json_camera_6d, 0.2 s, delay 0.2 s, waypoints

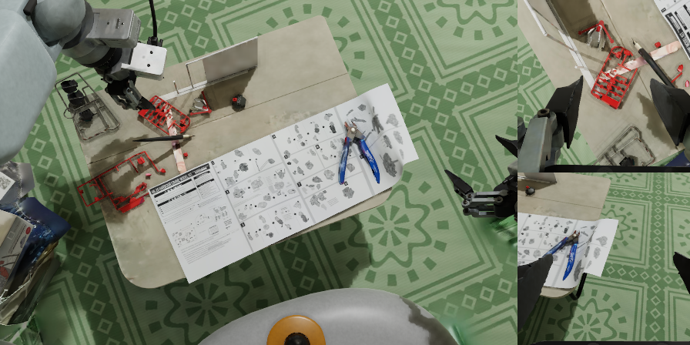R 320 -28 968, -44 -53 72, 84 -54 12, 92. L -171 -134 1065, 32 25 92, -17 96 -21, 55. Camera 1138, 0 -21 -98
{"right": {"position": [0.320, -0.028, 0.968], "rotation": [-0.322, -0.653, -0.685, 0.836, -0.536, 0.118], "gripper": 0.092}, "left": {"position": [-0.171, -0.134, 1.065], "rotation": [0.934, 0.087, -0.346, -0.166, 0.964, -0.207], "gripper": 0.055}}

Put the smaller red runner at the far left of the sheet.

{"right": {"position": [0.320, -0.028, 0.968], "rotation": [-0.322, -0.653, -0.685, 0.836, -0.536, 0.118], "gripper": 0.092}, "left": {"position": [-0.197, -0.135, 1.112], "rotation": [0.846, 0.421, -0.328, -0.495, 0.849, -0.185], "gripper": 0.065}}
